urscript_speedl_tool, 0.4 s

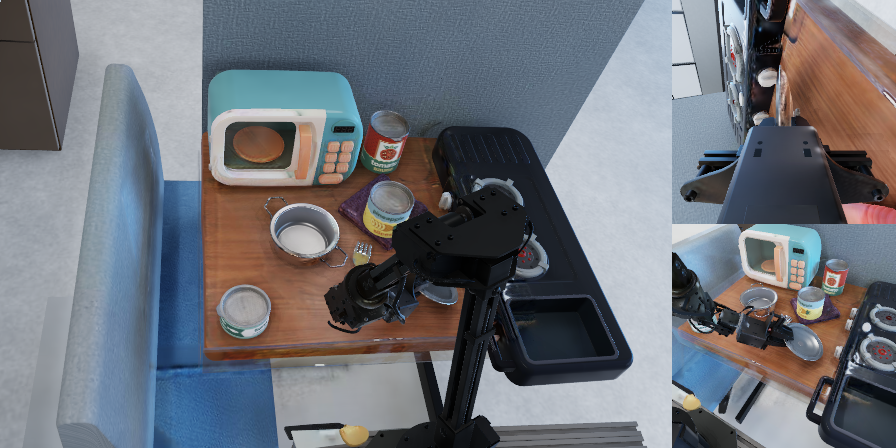R 224 691 494, 70 46 54, -38 89 -27, 11. Camera 743, 13 76 64, 99 -17 0

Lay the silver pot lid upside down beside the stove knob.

speedl(in_tool([-0.003, 0.024, 0.007, -0.19, -0.01, -0.01]), a=5)
rq_move(210)
